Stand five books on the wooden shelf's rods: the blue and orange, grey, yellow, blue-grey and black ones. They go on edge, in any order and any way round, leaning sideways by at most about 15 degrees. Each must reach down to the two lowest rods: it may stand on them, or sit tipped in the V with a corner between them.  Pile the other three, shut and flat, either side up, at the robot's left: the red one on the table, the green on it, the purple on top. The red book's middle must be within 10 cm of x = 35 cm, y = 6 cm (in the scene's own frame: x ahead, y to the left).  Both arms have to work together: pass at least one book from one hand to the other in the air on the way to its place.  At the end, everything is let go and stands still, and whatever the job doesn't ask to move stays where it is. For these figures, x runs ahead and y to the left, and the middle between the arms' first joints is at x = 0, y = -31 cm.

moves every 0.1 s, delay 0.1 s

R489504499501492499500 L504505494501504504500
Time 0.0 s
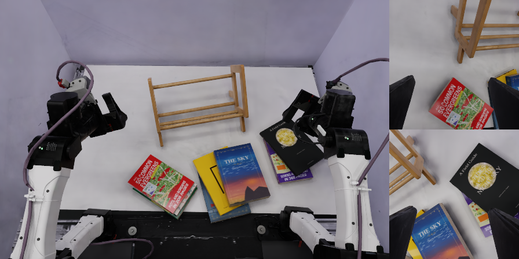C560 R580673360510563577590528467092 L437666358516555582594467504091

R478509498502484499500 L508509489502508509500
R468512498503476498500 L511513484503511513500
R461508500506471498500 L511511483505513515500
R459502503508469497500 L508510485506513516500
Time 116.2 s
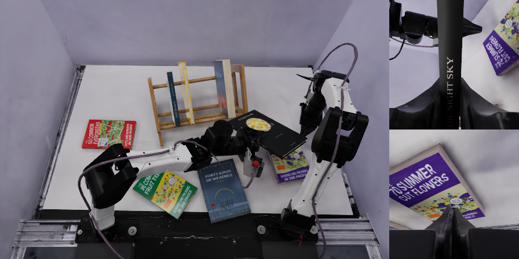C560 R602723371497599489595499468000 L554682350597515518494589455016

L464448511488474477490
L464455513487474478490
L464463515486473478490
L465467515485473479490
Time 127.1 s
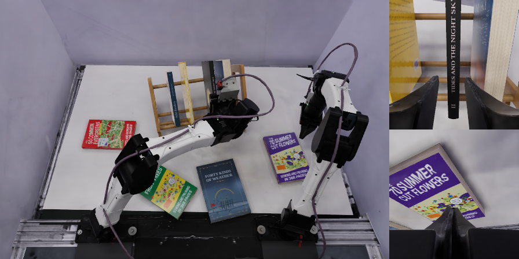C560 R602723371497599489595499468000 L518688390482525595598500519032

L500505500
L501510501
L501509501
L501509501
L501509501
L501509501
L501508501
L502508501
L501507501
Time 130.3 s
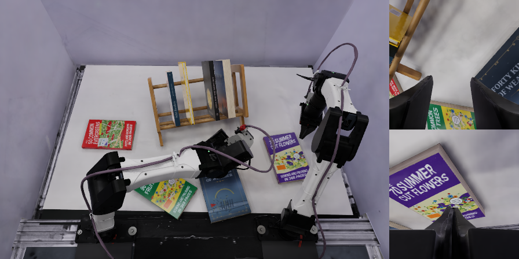C560 R602723371497599489595499468000 L514705348514567573561552440048

L488507459487522515507
L488508459487522515500
L487509460487522515506
L487509460487522515500
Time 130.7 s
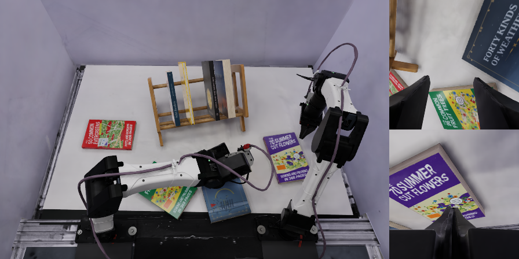C560 R602723371497599489595499468000 L511710337515578561538552424055

L487510461486522515507
L487510462486522515505
L487511463486521515507
L486513464486521516500
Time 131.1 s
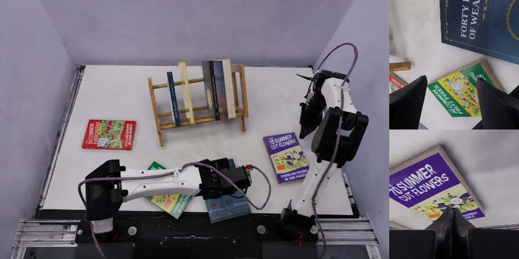C560 R602723371497599489595499468000 L508715326512587549514547413062

L486516465486521517506
L485519466486522518500
L484524468485522519505
L483527470485522520500
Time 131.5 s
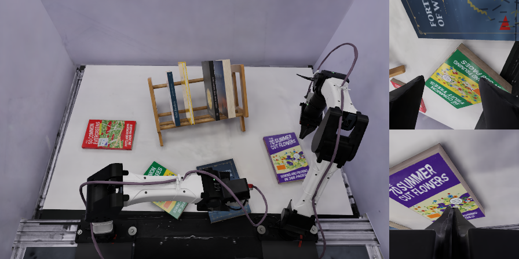C560 R602723371497599489595499468000 L505720317507593537490538408068

L483527473485521520500
L484527475485521520500
L484526478485521519500
L485524482486519517500
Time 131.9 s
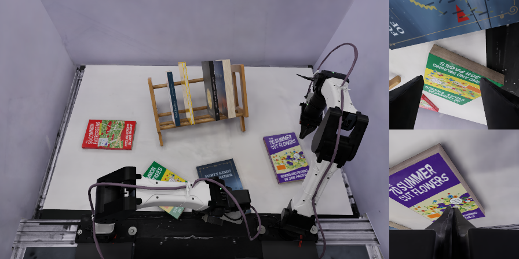C560 R602723371497599489595499468000 L502728311495596526468524408069

L486520485487517515500
L488516488489514512500
L489513490490512510500
L489511491491510509500
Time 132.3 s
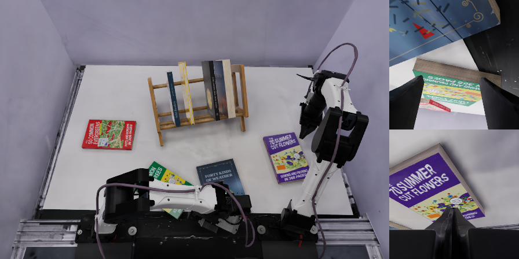C560 R602723371497599489595499468000 L500734309488597520454513412069

L490509492492509508500
L490509493492508508500
L489509493493507509500
L489508493493506508500
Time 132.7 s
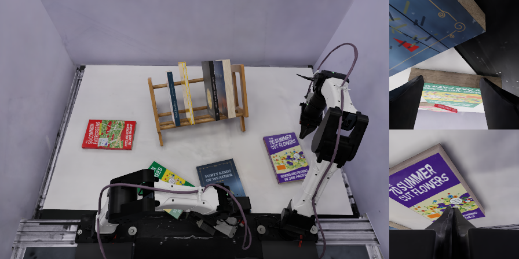C560 R602723371497599489595499468000 L499736308485597518447507415069

L490505493494505507500
L492502494495503505500
L493500494495502504500
L493500495496502504500
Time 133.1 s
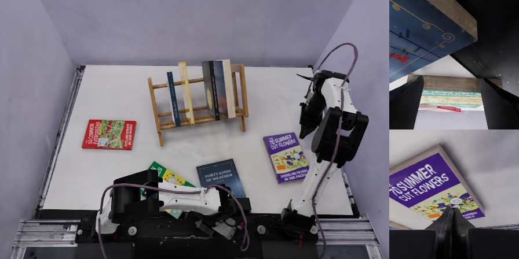C560 R602723371497599489595499468000 L498738308482597517445504417069

L493500495496501503500
L493500494496501503500
L493500495496501503500
L494499496497501502500
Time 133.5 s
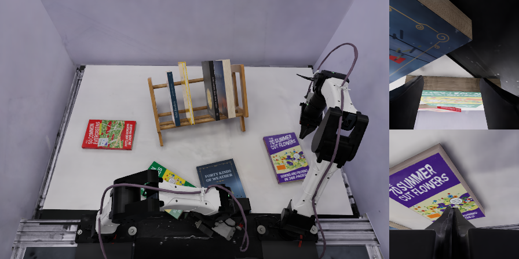C560 R602723371497599489595499468000 L497738307481597515444502417069

L496499498
L498499499
hold
hold
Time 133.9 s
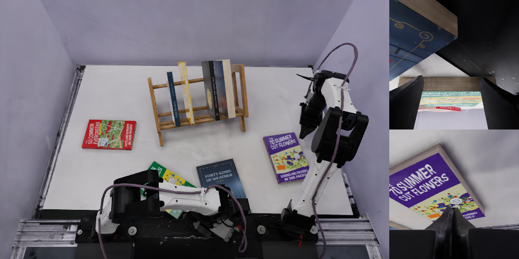C560 R602723371497599489595499468000 L496738307479597513444499417069

L501499501
L501499501
L502499501
L502498500
L503498501
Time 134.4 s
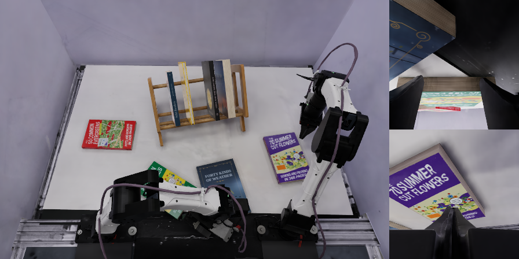C560 R602723371497599489595499468000 L496738307479597513444498417069

L503498501
L503498501
L499497502
L495495503
L492495503501502498500
L491495503501503498500
L487497503501505498500
L483498503501507500500
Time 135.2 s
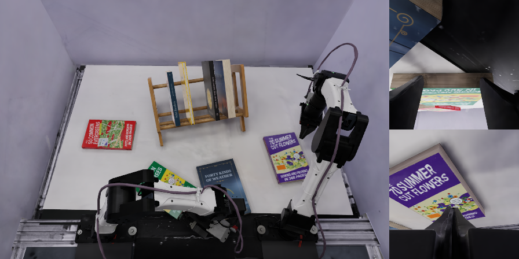C560 R602723371497599489595499468000 L493737306480597513442499418069

L473499504501511501500
L469499504502514501500
L465499505502517501500
L466499506503518501500
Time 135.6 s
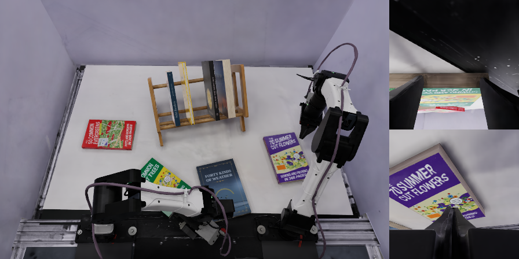C560 R602723371497599489595499468000 L483737306481597514434498425069

L468500508503519500500
L469501510503519500500
L480500510503514500500
L483500510503514500500
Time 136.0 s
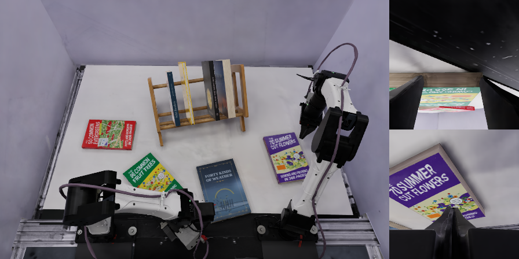C560 R602723371497599489595499468000 L472737307484597516423498437069

L486501511503513500500
L481502511503512501500
L486500510503509501500
L494500509503505501500
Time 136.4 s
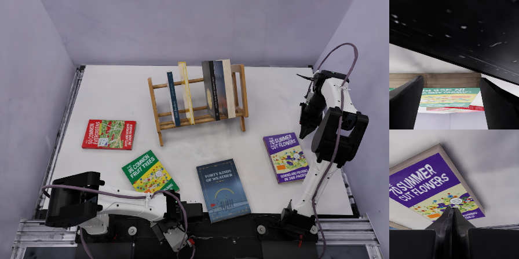C560 R602723371497599489595499468000 L467737308487598518416499446069

L498501508503503501500
L504494501
L508487494502501500500
L508487495
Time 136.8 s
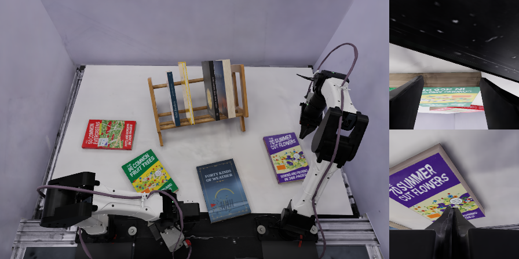C560 R602723371497599489595499468000 L467737308487597518415498448069

L508488497
L505492501502497499500
L503494502502497500500
L504495502502497499500
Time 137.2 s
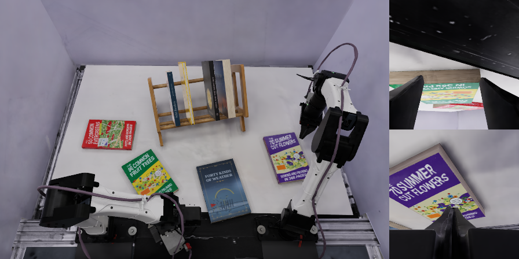C560 R602723371497599489595499468000 L468735306487597519414498450069

L505495502502498499500
L505496502
L503497501
hold
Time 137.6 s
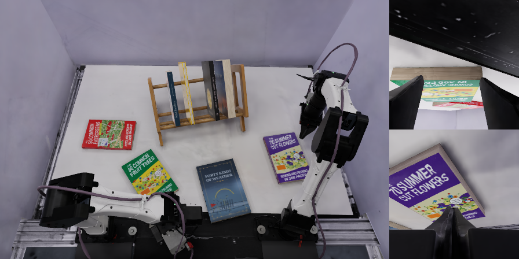C560 R602723371497599489595499468000 L469734307488597520415500448069

hold
hold
hold
hold
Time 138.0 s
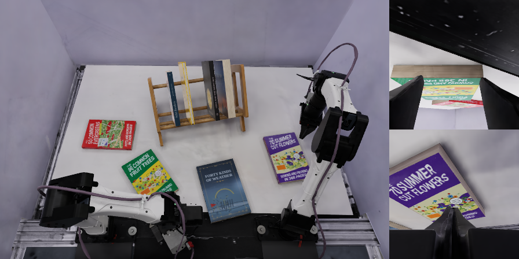C560 R602723371497599489595499468000 L469733307488597520415500448069

hold
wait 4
R489499496500503500500 L494493502498492498500
R479499491499505500500 L488485504496484495500
R470499486499508501500 L483479505494478493500
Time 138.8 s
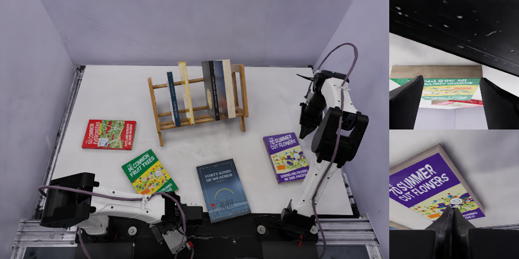C560 R602724371497599488594499466000 L468733308486597520417500445069

R463496484499509501500 L481475504493474491500
R462492486501510500500 L480477501492474491500
R462491487502511500500 L480481499490474492500
R463494486501511500500 L479485498489473492500
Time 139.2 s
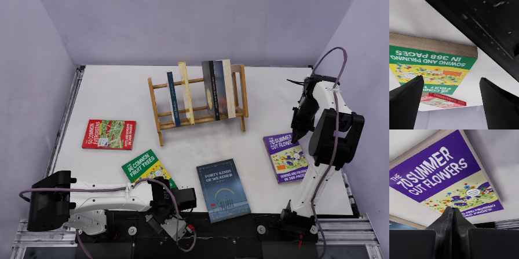C560 R592724366496599486592498460000 L463726311491599513434504425069

R462496485501511501500 L481487497489473491500
R462497485501512501514 L483489496489474490500
R462497484500512502506 L485491496489475490500
R462496485501512502507 L486493495488475490493
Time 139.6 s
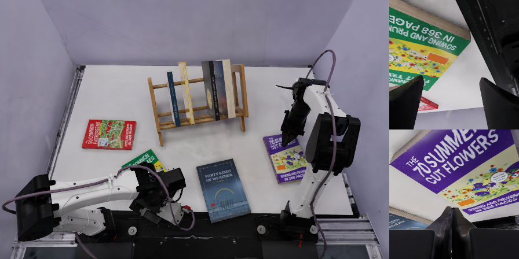C560 R581724362495599486588497453010 L457722313497600503457502410069

R462497485500512502500 L487494495488475490493
R462498484500512502505 L489496494488476489489
R462498483500512502500 L490497494488476488494
R462498482500512502507 L491499494488476488490
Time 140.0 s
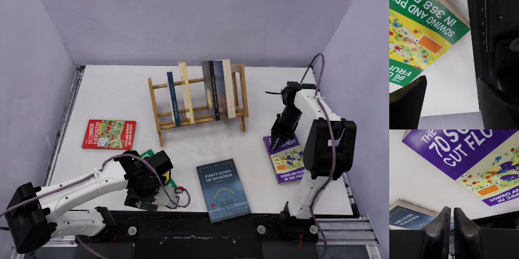C560 R571724358493599486584498446008 L452720314505600495482496402058

R462497482500512502505 L491500493487476488494
R462498483500512502507 L492502492487477488490
R462498483499512503500 L493504491486477487494
R462499482499512503507 L494505490486477487491
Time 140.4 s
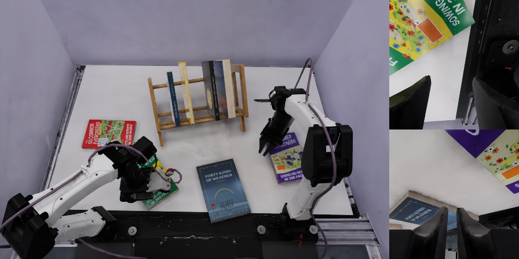C560 R560723354491599486579498439015 L448719316516598489508488401048

R462499481499512503505 L494506489486478487494
R462500481499512503507 L496506489487478486491
R462499482499512503500 L497506490487478486494
R463500483499511503507 L499507490488478485491
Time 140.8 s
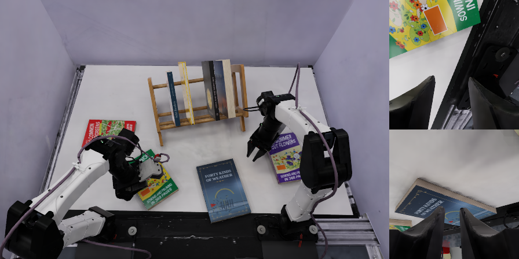C560 R549723349489598486574499433023 L444720317528595486532477408038

R463501483498511503500 L500506491488479485494
R463501482498511502507 L501507492488479484490
R463501483498511502500 L502507493488479484494
R463501483499511502506 L503507494488479484490
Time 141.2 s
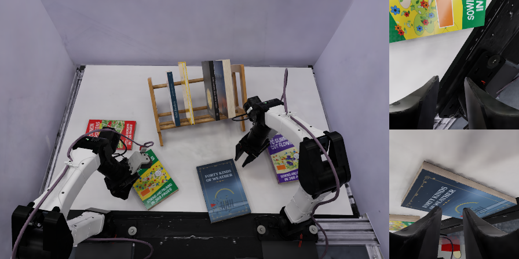C560 R539724344487598485570498428031 L440721317541590487551465421028

R463501484499511503500 L504507494489479483494
R463502485498510503507 L505506496490479483490
R463502487498510503505 L505506496491478483494
R463503488498509503507 L506506498492478483491
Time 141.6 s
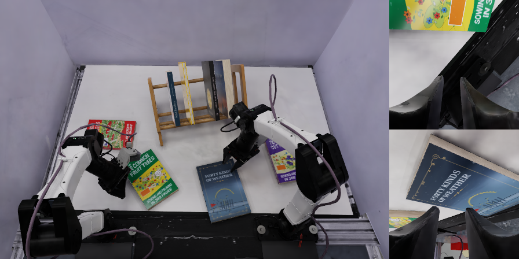C560 R528724341485598486565500424038 L438723317552585489564452440017

R463505488498509502500 L507506499492478483494
R463506490497509502506 L508506501493477483492
R462508492497508501500 L508506504494476483500
R461510495497508501506 L508506505495475484500
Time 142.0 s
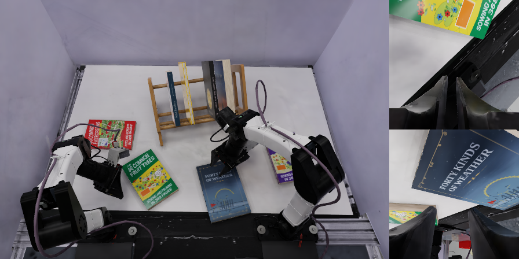C560 R517725338483598487561500421044 L437725317563578495570441460007

R460510499498507501500 L508507507495474484500
R458509502498507502505 L509507508495474484493
R458509503498506502500 L509508509495473484493
R458510505498506502500 L509508510496473484500
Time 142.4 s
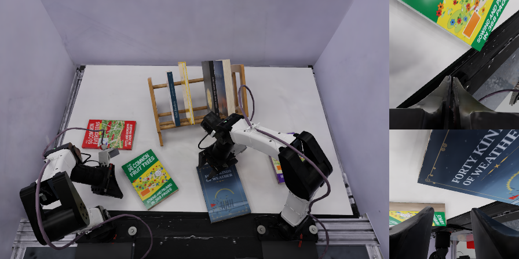C560 R506727338482597487558500419050 L436727319570571506571432483000

R458511505498505501500 L509509511497472484500
R458512507498504501500 L510510512498472485500
R457514510498503501500 L511511513498471485500
R460515512499503501500 L511511513499473486500
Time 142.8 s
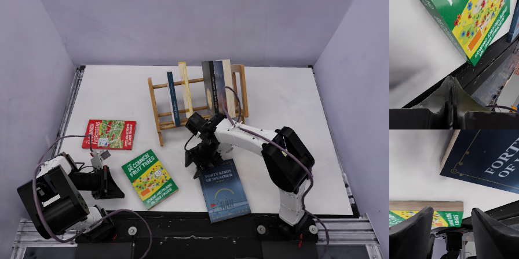C560 R494731341481597487556500417050 L437731320573565520565424506000

R464515511 L511510514500475487500
R470513509 L509508514501478489500
R476511507498501500500 L508506513502481490500
R481510506 L507504512503484491500
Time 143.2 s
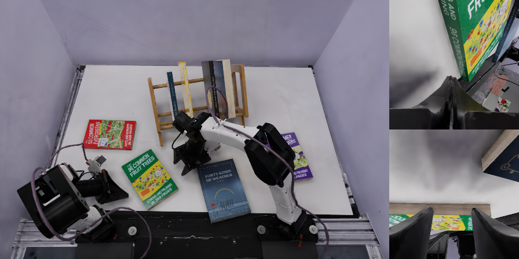C560 R484734345480597488555501417050 L439735322572561532557421522000

R485509503 L507503510503486492500
R489509500497500498500 L507501509504489493500
R491508498497500498500 L507500507504490493500
R492508497497500498500 L507500507504491494500
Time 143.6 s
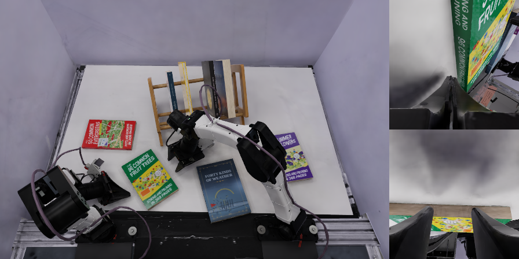C560 R479735349478597489555503417050 L439737323571559538552420528000

R493509496497500497500 L507500506504491494500
R494509496497500497500 L507499506504492494500
R495508495497500497500 L506498506505493495500
R498508493497500497500 L505497506506495495500
